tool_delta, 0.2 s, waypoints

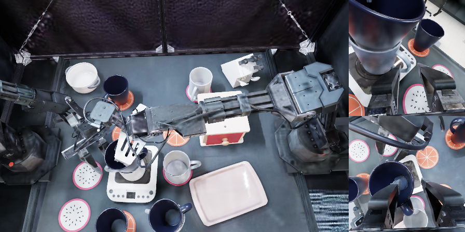R -144 651 249, -45 88 14, 34 2 94, 37. L -219 744 203, 52 47 -72, -67 -30 -68, 28. Camera 839, -1 89 45, 100 2 0

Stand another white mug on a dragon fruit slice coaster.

R500501504500500501491 L500500504501500501492
